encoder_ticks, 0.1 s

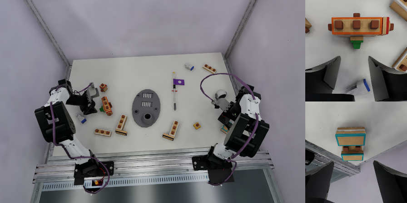R joints -31 82 55 -63 0 -77, 175 -450 78, 0 0 -100, 72 -70 0, 91. L joints 18 103 71 -55 43 87, 338 323 67, 24 -64 -73, -94 -35 -1, 62. Camera -179 4 974, 50 -2 -86, -6 -100 -1
1691,2977,2678,1335,2050,1177,91,2252,3217,2851,1421,2539,3043,62

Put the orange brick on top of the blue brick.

1691,2977,2678,1335,2050,1177,91,2253,3227,2861,1401,2548,3046,63
